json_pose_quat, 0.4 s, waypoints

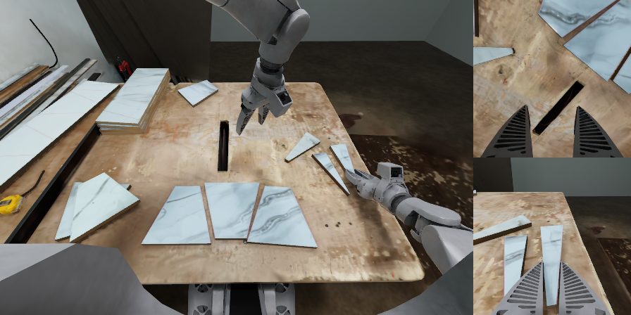R 353 -436 21, 85 0 -53, 0 -100 0, 29. L 422 -22 200, 21 15 -97, -58 81 0, 89. Base. Head 0 48. Camera -107 24 635, 66 0 -75, 0 -100 0
{"right": {"position": [0.353, -0.436, 0.021], "rotation": [0.002, 0.875, -0.001, 0.485], "gripper": 0.029}, "left": {"position": [0.422, -0.022, 0.200], "rotation": [0.123, -0.304, 0.944, 0.040], "gripper": 0.089}, "base": [0.000, 0.000, 0.000], "head": [0.000, 0.844]}

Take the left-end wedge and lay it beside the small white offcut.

{"right": {"position": [0.354, -0.435, 0.022], "rotation": [0.002, 0.874, -0.001, 0.486], "gripper": 0.000}, "left": {"gripper": 0.087}}
